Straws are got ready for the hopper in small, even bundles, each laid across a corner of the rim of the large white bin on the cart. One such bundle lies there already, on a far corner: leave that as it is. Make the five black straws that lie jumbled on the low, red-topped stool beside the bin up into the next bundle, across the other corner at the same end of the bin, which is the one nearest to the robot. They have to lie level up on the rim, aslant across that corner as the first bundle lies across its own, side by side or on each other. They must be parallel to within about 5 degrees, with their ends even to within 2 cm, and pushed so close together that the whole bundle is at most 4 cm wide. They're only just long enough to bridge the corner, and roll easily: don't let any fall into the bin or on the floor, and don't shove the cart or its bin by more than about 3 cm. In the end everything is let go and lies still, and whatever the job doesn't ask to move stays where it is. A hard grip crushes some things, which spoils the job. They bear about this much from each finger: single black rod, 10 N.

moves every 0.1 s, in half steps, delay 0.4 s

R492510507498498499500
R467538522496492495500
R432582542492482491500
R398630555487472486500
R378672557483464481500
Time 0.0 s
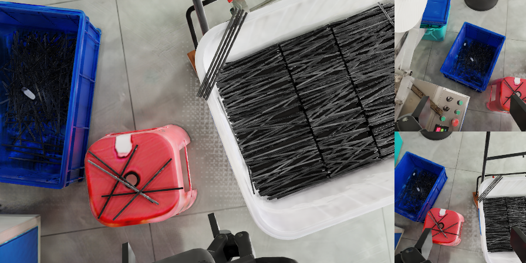C588 R488623222484588545595501533087 L357621176483586548595501531088

R368710547480458479500
R370740527478454478500
R382760502476452477500
R402766474476452477500
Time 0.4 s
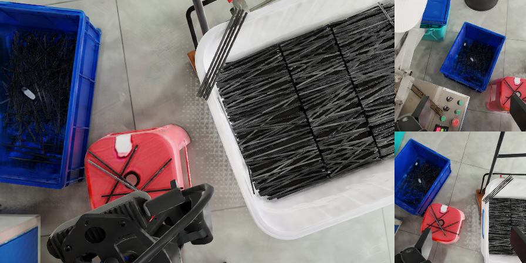C588 R475640230484591538590497544087 L357621176483586548595501531088

R428758452477452480500
R452740434478454483500
R477708427479460484500
R493670427483466486500
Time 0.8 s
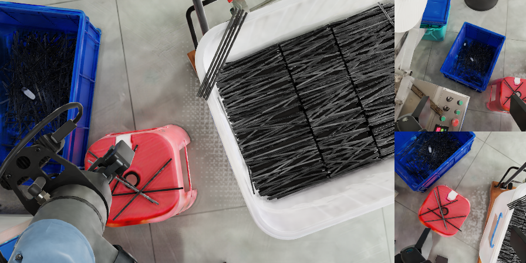C588 R452684234489597521573494569087 L357621176483586548595501531088

R504626440487474490500
R504578461491484495500
R503534483495494497500
R500508496
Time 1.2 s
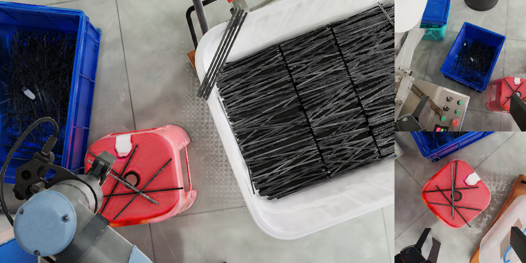C588 R444726223496600505550497586087 L357621176483586548595501531088

hold
hold
hold
R493506505
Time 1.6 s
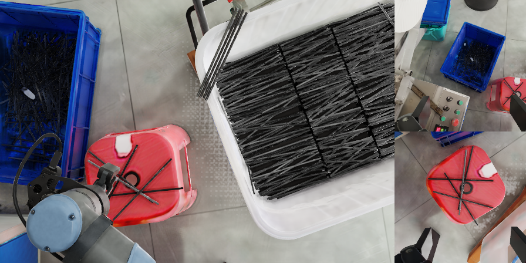C588 R444739216500600500542500591087 L357621176483586548595501531088

R476524514
R454552529500504500500
R435584541500506500500
R424616549500508500500
R419644549500508500500
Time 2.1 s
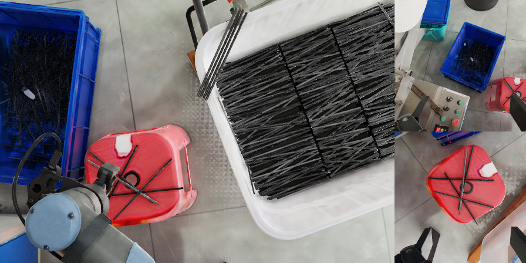C588 R444740217500600500542500591087 L357621176483586548595501531088

R422666543500508500500
R435680534500508500500
R449686524500508500500
R465680512500508500500
